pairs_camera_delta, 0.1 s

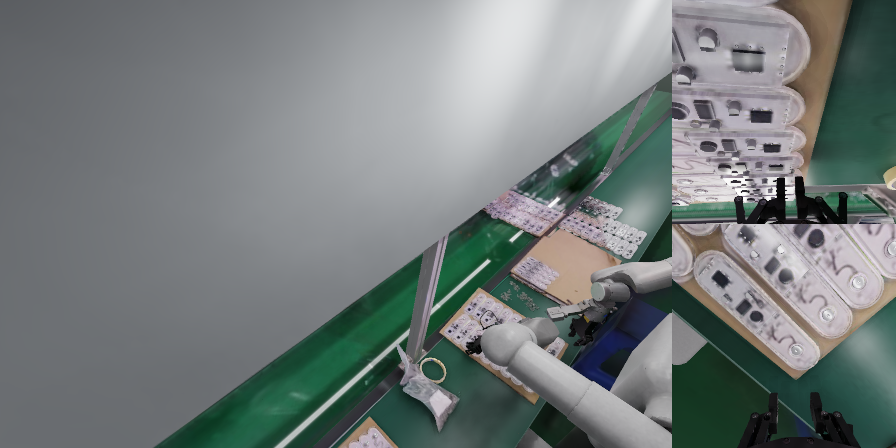R 864 412 1233, 0 78 62, 3 -62 78, 31. L 485 437 1228, -37 43 82, -72 43 -54, 9. Camera 1139, 0 -78 -62

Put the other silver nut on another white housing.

R: position x=+0 y=+0 z=+0 rotation rx=-0.1 ry=+0.0 rz=+0.0 grip=+1 | L: position x=-2 y=+3 z=-1 rotation rx=+0.0 ry=-0.2 rz=-0.1 grip=+1
